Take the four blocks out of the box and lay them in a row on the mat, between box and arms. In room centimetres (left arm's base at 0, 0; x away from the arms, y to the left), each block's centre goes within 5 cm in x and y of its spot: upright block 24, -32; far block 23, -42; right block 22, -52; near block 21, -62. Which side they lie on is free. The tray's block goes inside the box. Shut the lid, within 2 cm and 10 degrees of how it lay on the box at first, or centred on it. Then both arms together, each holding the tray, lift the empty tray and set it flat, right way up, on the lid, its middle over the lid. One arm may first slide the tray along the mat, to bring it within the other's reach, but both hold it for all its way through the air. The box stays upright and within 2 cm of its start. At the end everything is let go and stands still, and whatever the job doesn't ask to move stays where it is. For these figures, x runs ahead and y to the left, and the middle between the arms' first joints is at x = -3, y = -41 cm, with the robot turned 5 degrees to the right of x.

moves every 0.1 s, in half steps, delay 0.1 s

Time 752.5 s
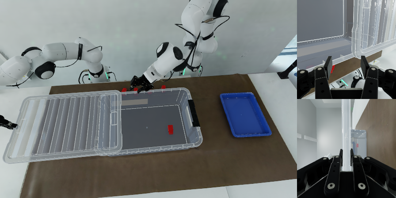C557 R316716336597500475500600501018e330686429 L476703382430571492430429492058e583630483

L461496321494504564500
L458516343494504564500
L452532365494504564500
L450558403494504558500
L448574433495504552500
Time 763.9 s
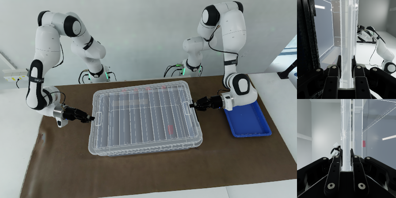C557 R421718347597502475498600500018e380634447 L558710363402519490481402498019e602633469

R503506484 L502522496
R503504486 L502518496500502498514
R501502490 L502514496500502498513
R501500490 L518514497500502498513
R500500492 L536512496502502498506
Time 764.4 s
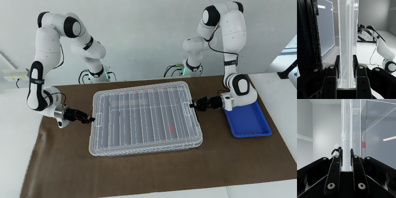C557 R421718346597501474499600500018e380634446 L558710364402520491480402499032e602633469

R496500494 L560500496
R492502496 L581488493
R490502497 L603474490
R490500499 L617466489
R490502501502500498531 L633474488503496490500
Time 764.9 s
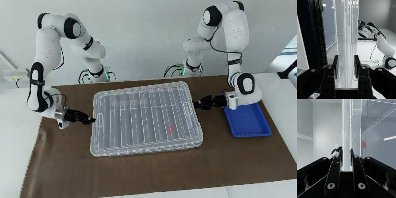C557 R422719345597500475500600500018e380635445 L568707366402520493480402500031e604633469

R492504502502500500531 L643488487505496480500
R492502503502502500531 L657506486508496468505
R492500503500502500521 L667514486508498460505
R492500503500502500508 L675522485509498456508
R492502505 L679526483509498456500
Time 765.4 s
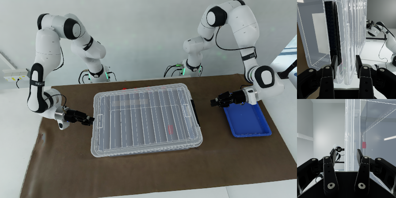C557 R422719345597500475500600500049e380635444 L594706367408539492461408500036e608633470

R466502502 L682530481511496457506
R442504500 L682536479511496457500
R418498497 L682538479511496457505
R406498496 L684538479511498457500
R433464488503490522500 L686538479511498457505
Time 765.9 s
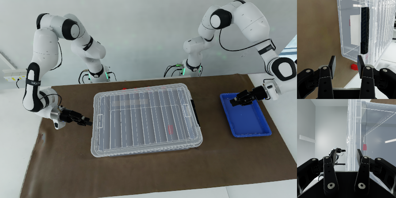C557 R412717343596498471502600498049e379635445 L624708368423564493436423499044e612635468

R463430478506482540500 L686538479511496455500
R524410475506478559500 L688538480509496454506
R571402478506478572500 L688540480509498454500
R619432493503482578500 L690540480507498454506
R646462509501484576500 L691542482505498452500
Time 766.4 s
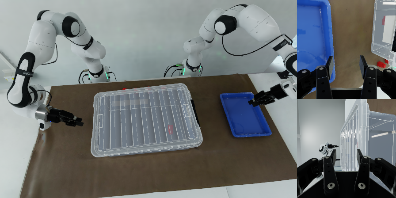C557 R414703337595525483475597499049e381632450 L654711368445583496417444496050e617639463

R653490520500486572500 L688554480505498452505
R649506523498486568500 L682566481505498450500
R639510519498486568505 L654586477505500456500
R635508514498488568505 L630600476504500460500
R634502510496488566506 L604616476506500466500
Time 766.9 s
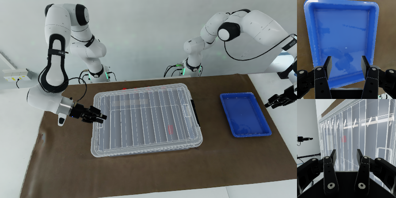C557 R446702340579561494438579495053e391628459 L681720366470595497405470496055e621644457

R634496510494488566500 L585624479506500468500
R633494512492488566500 L565618484506498472500
R634494510492488564500 L553608487503498476500
R638496511491490556500 L540574494503498484500
R640498509489492547500 L532546500503498490500
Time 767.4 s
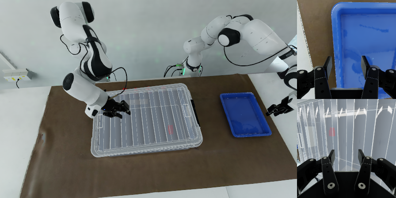C557 R474701348549587500414549488055e398629459 L690737363484599499401484496055e622648452

R639500517486496537500 L528526504502498492500
R637500525484498527500 L528520504502498494500
R634496536483500521500 L526520504502498494500
R634494542479500519500 L524520503502498494500
R633492550479500519500 L520520501
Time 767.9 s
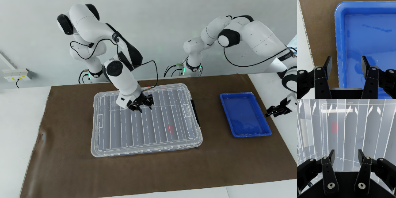C557 R500702358532595498407532484055e406632455 L692738363486599499401486496055e622649451

R635490554477500517500 L514518499
R637490557477500515500 L508512498
R639490557479502515500 L504504498
R641490557479502513500
R641490559481500515500 L500494498
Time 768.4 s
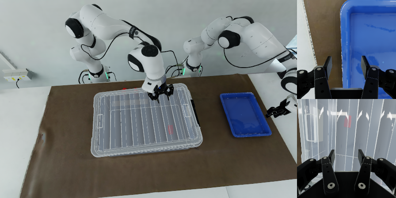C557 R524702373522597489404520482055e415635454 L694741363488599500401488495055e622650450

R641490559479500511500 L500494498
R643490559480502505500 L500494498
R644490561478504497500 L500496500
R642488563479506491500
R642486565477506489500
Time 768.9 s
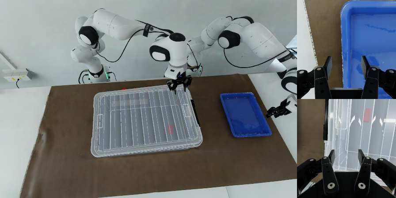C557 R549703388519596481403515482055e428642452 L694741363488599500401488495055e622650450

R646484565477506485500
R650484565475506482500
R654486566475504480500
R652496564475504480500
R650506561473506478500
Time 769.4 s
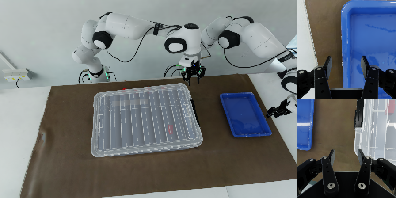C557 R572704405524593472403520484055e441650455 L694741363488599500401488495055e622650450

R625530548477504483500
R602550536483502485500
R573568521487500489500
R552574507487500489500
R538578504487498491500
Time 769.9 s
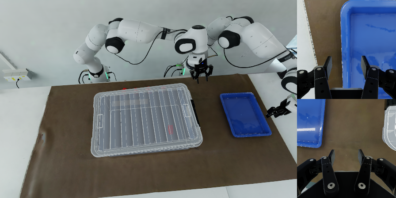C557 R587718413527591467404523486055e452660458 L694741363488599500401488495055e622650450

R530580508489498491500
R523582513488496493500
R521584517488496493500
R519572517488496493500
R519562517489496491500
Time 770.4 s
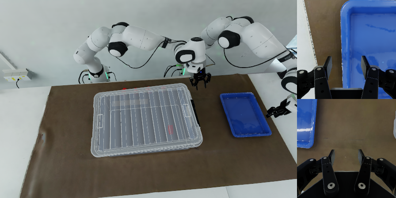C557 R589738415527590466404523486055e455666457 L694741363488599500401488495055e622650450

R517532513489496491500
R515506509489496491500
R514486507488496493500
R514478507488496493500
R514476507488494493500
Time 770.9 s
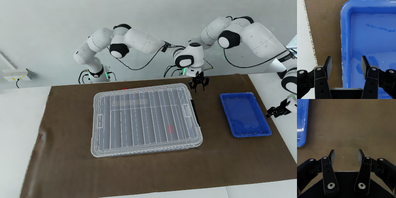C557 R590745416527590466404524487055e456668457 L694741363488599500401488495055e622650450

R512476505488496493500
R508480504490496493500
R502486504494498498500
R496490502
R492494500
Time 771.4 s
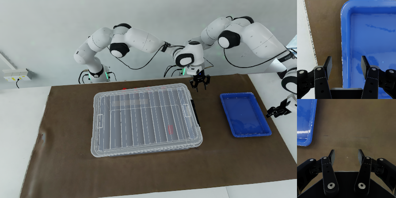C557 R592742417530588463405526483055e456667458 L694741363488599500401488495055e622650450

R494496500
R494500500
hold
hold
hold
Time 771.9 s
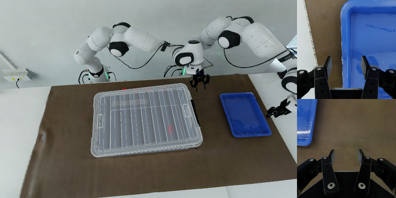C557 R591742417530588462405525483055e455666458 L694741363488599500401488495055e622650450

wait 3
L496520498
L494542498
L490564497
L490582495
L492584494
L494580494
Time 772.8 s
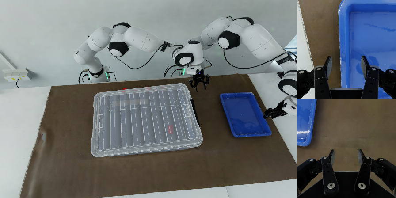C557 R591742416530588462405525484055e455666458 L692749364487599501401487495055e623651449

L495568492
L497558492
L497540492
L498526492
L498516492
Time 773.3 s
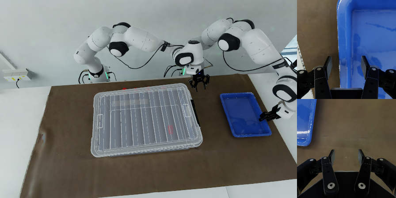C557 R591742416530588462405525484055e455666458 L691757364488599502401488495055e623652448

L499514490
L499514490494500500460
L498512492494500502460
L496510494496500502460
L496506496498500502461
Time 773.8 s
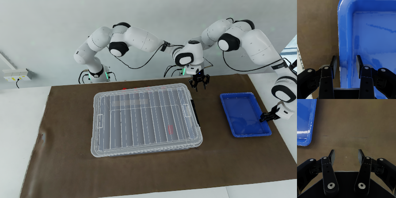C557 R591742416530588462405525484055e455666458 L691758363488599500401488495022e623653447

L498502498498500502477
L498502498500500502481
L500502500500500500481
L502502500500500500481
hold
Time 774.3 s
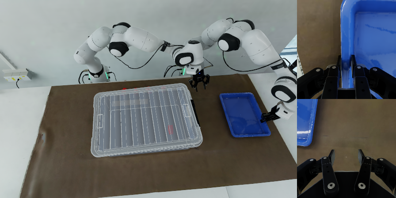C557 R591742416530588462405525484055e455666458 L691758363487599499401487495019e622652448

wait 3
L487504511
L475508522500496500490
L453508541
L432508560502492500490
L409508579504490500490
L396508592504490502490
L390508599506490502490
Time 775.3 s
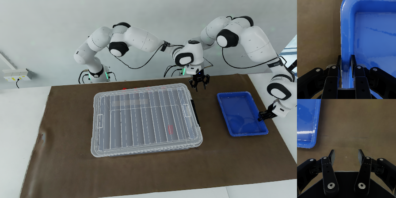C557 R591742416530588462405525484055e455666458 L685758367488599496401488491019e619647453

L389508603506492502490
L391508605508492500490
L393508606508492498490
L399508604508494498490
L401508602508496498490
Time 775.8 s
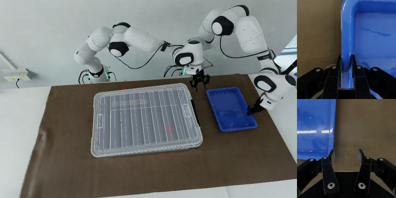C557 R591742416530588462405525484055e455666458 L670758379487599494402486485019e612637464

L416508591508498498490
L431508580508498497490
L450508561508500497490
L467508546508502497490
L478508537508502497490
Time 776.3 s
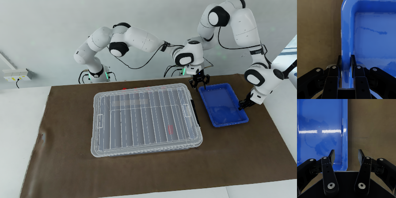C557 R591742416530588462405526484055e456666458 L660758387486599494403485482019e608632473

L484508531508502497490
L484508529508502495490
L484508529508502495490
L484508529508502495490
L484508529508502497490
R507516482 L484508529508502497490
R516530467 L484508529508502497490
R523546455 L484508529508502497490
R525554451 L484508529508502497490
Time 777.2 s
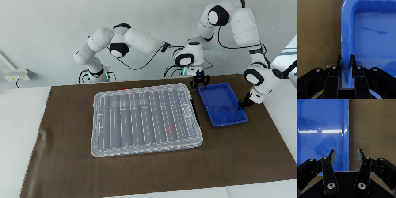C557 R592744414530588463405525484055e457669457 L660758388486599494403485482019e608632474

R525550457 L484508529508502497490
R524542467 L484508529508502497490
R522532475 L484508529508502497490
R519524481 L484508529508502497490
R517518485 L484508529508502497490
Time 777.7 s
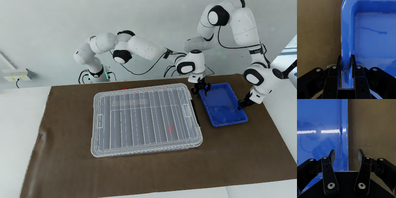C557 R595753408529588463405525484055e460678455 L660758388486599494403485482019e608632474

R513510491 L484508529508502497490
R510510493 L484508529508502497490
R510510495 L484508529508502497490
R510512495 L484508529508502497490
R510514495 L484508529508502497490
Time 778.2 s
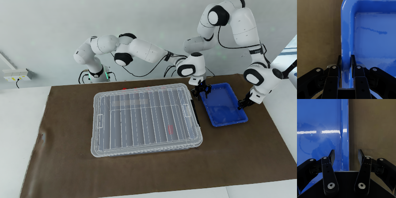C557 R597756406530588463405526485055e462682454 L660758388486599494403485482019e608632474

R508512497 L484508529508502497490
R508506498 L484508529508502497490
R506500500 L484508529508502497490
R506498500 L484508529508502497490
R504496502 L484508529508502497490
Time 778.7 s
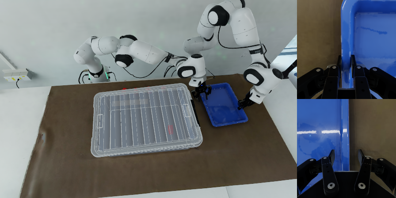C557 R598758405530588463405526484055e463685454 L660758388486599494403485482019e608632474

R502498502498498500460 L484508529508502497490
R502498502498500500460 L484508529508502497490
R500500502500500500460 L484508529508502497490
R500498502500500500463 L484508529508502497490
R500500502502500500478 L484508529508502497490
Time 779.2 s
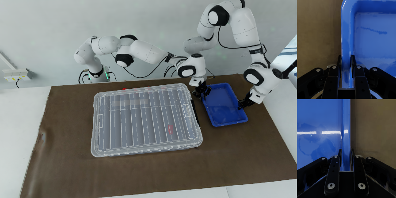C557 R598758405530587462405525483018e463685455 L660758388486599494403485482019e608632474

R500500502502500500483 L484508529508502497490
R500500502502500500483 L484508529508502497490
R500500502502500500483 L484508529508502497490
L484508529508502497490
L484508529508502497490
L484508529508502497490
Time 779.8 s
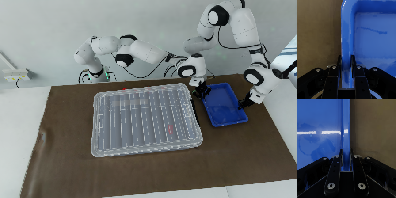C557 R598758405530588462405525484018e463685455 L660758388486599494403485482019e608632474

L484508529508502497490
L484508529508502497490
L484508529508502497490
L484508529508502497490
L484508529508502497490
L484508529508502497490
L484508529508502497490
L484508529508502497490
L484508529508502497490
R500484500 L491488515504502498490
R498466500 L498468500500500500490
R488442497 L488442497
R478418493 L478416493
R465390490 L463388490
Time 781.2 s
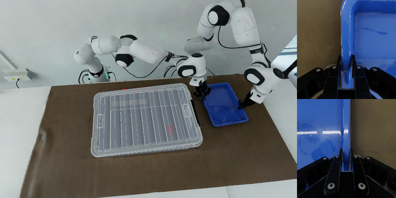C557 R598754405530588462405526483018e462683455 L660756387485599494403484482019e607632476

R450374491 L450370491
R440368494 L440362494
R436368496 L434362496
R434372498 L432366500
R434376500 L434368500504500496490
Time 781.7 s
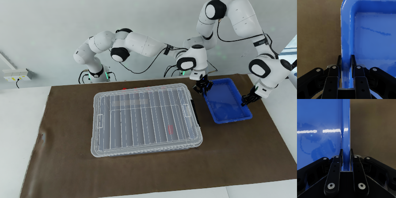C557 R592733401530588462405525483017e456670454 L654734383484598492403483483019e605629484

R436378500 L434370502506500496490
R436380500 L436372502506500494490
R432386498 L430376500506500494490
R426390495 L426378499506500494490
R410404490500502498490 L410392494506500494490
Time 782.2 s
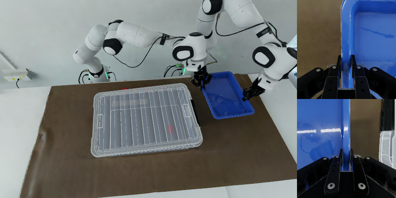C557 R582711398529588462404525484017e447657455 L644714379483598492403482483019e602628490

R399416486 L396404490506500494490
R381442483 L381428487506500494490
R371460480 L369448486506498492490
R365482478 L363466485506498492490
R361494477 L361476485506498494490
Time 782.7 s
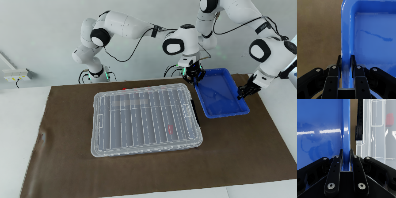C557 R564700392528589464404524486017e433644457 L626703373483598492403482484019e599627492

R361500479496500496490 L361482485504500494490
R361502477494500496490 L361484483504500494490
R361502477494502496490 L359486481504500494490
R361504475494502496490 L359488479504500494490
R362504471494502496490 L359488475504500494490
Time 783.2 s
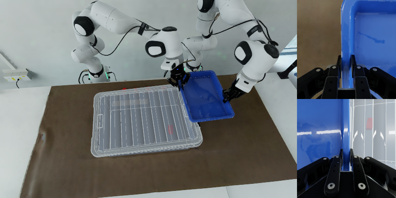C557 R541700387528589464404525486017e417633463 L604703367484598493403483484019e597627490

R362502469494502496490 L358488471504500496490
R360502467494502496490 L358490469504502496490
R362502469494502496490 L358490469504502496490
R362502469494502496490 L358490469
R364500469492502496490 L360488469
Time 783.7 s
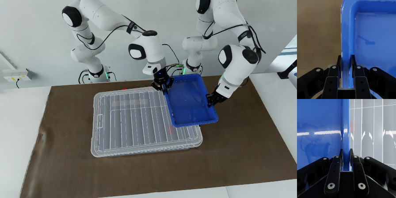C557 R518701379528589465404525486017e405628471 L580703360484598493403483484019e594628484

R364500469492504496490 L360486469502502496490
R365500472492504496490 L362486469502502494490
R367500472494504496490 L362486469502502494490
R367500472494504496490 L364486467502502494490
R370500470494504496490 L364486466502504492490
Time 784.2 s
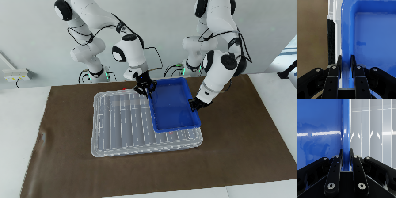C557 R495701373527589464404524486017e395625479 L557704353483598493403482484019e590631475

R370502470492504496490 L366486466502504492490
R375506472492504496490 L370492468502504492490
R381512475492504496490 L376498470504502492490
R405530484494504494490 L401514480505502490490
R428546492495504492490 L425526487505502488490
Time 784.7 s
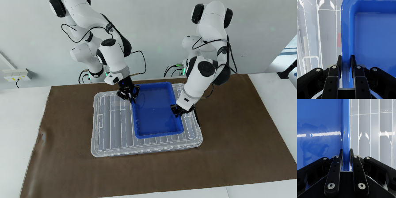C557 R473703365527589464404524487017e389625484 L535706345483598493403482486019e586636464

R458554499495504492490 L454534497505502488490
R476556505495504492490 L472536504503500488490
R488546505494504494490 L484528507501500490490
R494540504494502496490 L490520507499500490490
R496528504494502498490 L494510508498500492490
